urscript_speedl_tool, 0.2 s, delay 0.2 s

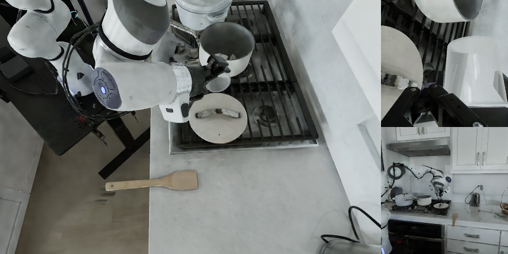R 83 471 394, 65 55 53, 50 -83 25, 62. Camera 705, 0 89 46, 100 0 0

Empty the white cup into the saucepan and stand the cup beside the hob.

speedl(in_tool([-0.087, -0.088, -0.056, 0.15, -0.14, -0.37]), a=5)
rq_move(190)
